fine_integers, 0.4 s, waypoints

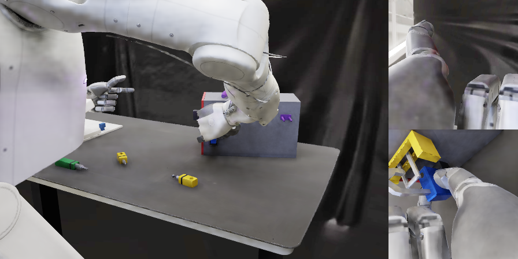R 483 -260 72, 80 36 -48, 42 -91 1, 13, tips -40 -90 192, -38 -108 192, -23 -77 98, -3 -80 91, 15 -86 82. L 527 81 175, 46 -87 16, 78 31 -55, 97, tips -57 47 199, -60 162 196, -20 77 100, 0 78 93, 19 82 85. Camera -416 -695 397, 84 46 -29, 48 -87 0
48294,-25996,7173,-24738,-5560,-14716,1268,-3975,-8959,19225,-3792,-10805,19230,-2295,-7731,9750,-276,-7966,9094,1492,-8650,8155,52705,8080,17501,3875,15093,-13642,9699,-5725,4660,19882,-5997,16168,19603,-2029,7661,9984,8,7842,9340,1927,8244,8509

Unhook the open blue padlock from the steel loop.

47181,-26701,7955,-24747,-5535,-14742,0,-3971,-8965,19218,-3791,-10805,19230,-2295,-7730,9751,-276,-7966,9094,1491,-8651,8154,52705,8080,17501,3875,15093,-13642,9700,-5724,4660,19883,-5998,16170,19602,-2029,7661,9984,8,7842,9340,1927,8244,8509
